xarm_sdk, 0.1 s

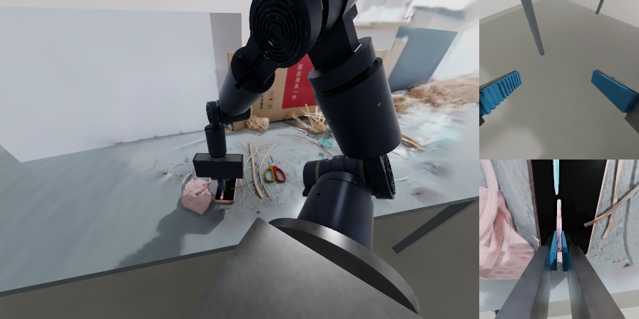R 408 -339 31, 0 0 -100, -84 -54 0, 5. L 583 422 -271, 75 1 -67, 1 -100 0, 92. Base. Head -55 38. Camera 113 -63 486, 48 -63 -61, -81 -59 -2
right.set_servo_cartesian([407.6, -339.4, 30.7, 180.0, -0.1, -57.6])
right.set_gripper_position(50)
left.set_servo_cartesian([582.6, 422.0, -271.2, -179.8, -48.3, 0.2])
left.set_gripper_position(847)
base.move(0.0, 0.0, 0.0)
head.move(-54.9, 38.0)

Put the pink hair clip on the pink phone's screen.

right.set_servo_cartesian([407.7, -339.4, 30.9, 180.0, -0.1, -57.6])
right.set_gripper_position(42)
left.set_servo_cartesian([582.7, 422.0, -271.3, -179.8, -48.3, 0.1])
head.move(-54.9, 37.9)
